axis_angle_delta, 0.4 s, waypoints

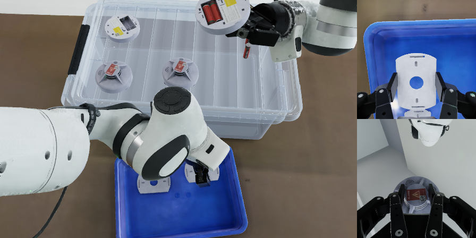R 471 -34 452, -54 72 44, -76 -64 11, 45. L 336 -25 61, 0 -22 -97, -99 -15 3, 60. Camera 1 13 910, 50 4 -87, 7 -100 -1

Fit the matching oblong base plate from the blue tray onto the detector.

right position: 0.0 0.0 0.0; gripper: 0.5
left position: 3.0 5.7 19.3; rotation: -0.83 -0.49 0.27 5.7; gripper: 2.0
